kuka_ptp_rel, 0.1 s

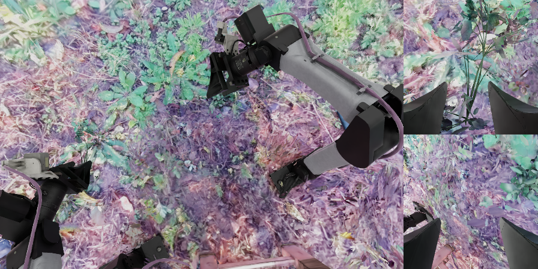R joints 6 99 77 -47 -39 19, 338 -156 318, 22 66 -72, 0 -73 -68, 73. L joints 13 70 39 -9 37 16, 329 292 322, 74 -44 -50, -43 -89 15, 51. Camera 145 -12 940, 16 -7 -99, -46 -89 -1

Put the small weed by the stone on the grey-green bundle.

R: PTP_REL {A1 -0.92, A2 0.32, A3 1.18, A4 -2.21, A5 2.38, A6 -1.92}
R: GRIP(74.0)
L: PTP_REL {A1 0.64, A2 0.02, A3 0.45, A4 -0.76, A5 -2.76, A6 -1.50}
L: GRIP(10.4)
